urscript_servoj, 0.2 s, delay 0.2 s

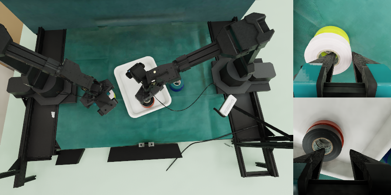R joints 12 24 4 0 63 63, -89 -39 65, 0 0 -100, 61 -79 0, 42. L joints -19 -2 40 1 52 33, -90 202 58, 0 1 -100, -61 79 1, 26. Camera -315 -11 807, 28 -1 -96, -6 -100 -1
servoj([0.2015, 0.4107, 0.0615, 0.0028, 1.0994, 1.1056]) # right
rq_move(96) # right
servoj([-0.3343, -0.0264, 0.6984, 0.0110, 0.9062, 0.5726]) # left
rq_move(156) # left

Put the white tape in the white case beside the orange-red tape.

servoj([0.1320, 0.0681, 0.4112, -0.0004, 1.0499, 1.0432]) # right
rq_move(97) # right
servoj([-0.1890, 0.1064, 0.3271, 0.0055, 1.1037, 0.7247]) # left
rq_move(255) # left
